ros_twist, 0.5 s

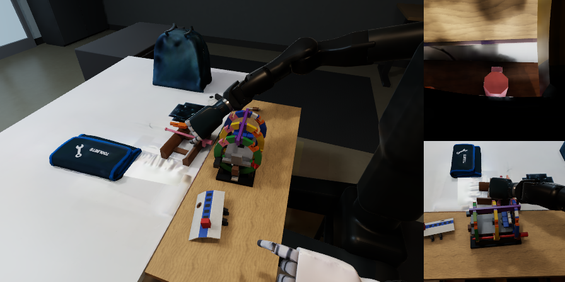R 617 9 35, 69 -9 -72, 8 100 -5, 21, tips 9 93 176, 9 135 188, -6 89 119, -24 94 123, -44 99 121. L 298 365 148, 79 -37 -49, 61 39 69, 38, tips -14 97 176, -12 157 180, 3 103 116, 23 104 115, 41 111 118. Camera 312 608 570, 28 -72 -63, -93 -36 0

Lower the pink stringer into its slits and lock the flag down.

right_twist: {linear: {x: -0.066, y: -0.023, z: 0.073}, angular: {x: 0.24, y: 0.23, z: -0.03}}
right_gripper: {position: 0.025}
right_thumb: {thumb_x: 0.000, thumb_y: 0.000, thumb_z: 0.000}
right_index: {index_x: 0.000, index_y: 0.000, index_z: 0.000}
right_middle: {middle_x: 0.000, middle_y: 0.000, middle_z: 0.000}
right_ring: {ring_x: 0.000, ring_y: 0.000, ring_z: 0.000}
right_little: {little_x: 0.000, little_y: 0.000, little_z: 0.000}
left_twist: {linear: {x: 0.000, y: 0.000, z: 0.000}, angular: {x: 0.00, y: 0.00, z: 0.00}}
left_gripper: {position: 0.041}
left_thumb: {thumb_x: 0.000, thumb_y: 0.000, thumb_z: 0.000}
left_index: {index_x: 0.000, index_y: 0.000, index_z: 0.000}
left_middle: {middle_x: 0.000, middle_y: 0.000, middle_z: 0.000}
left_ring: {ring_x: 0.000, ring_y: 0.000, ring_z: 0.000}
left_little: {little_x: 0.000, little_y: 0.000, little_z: 0.000}
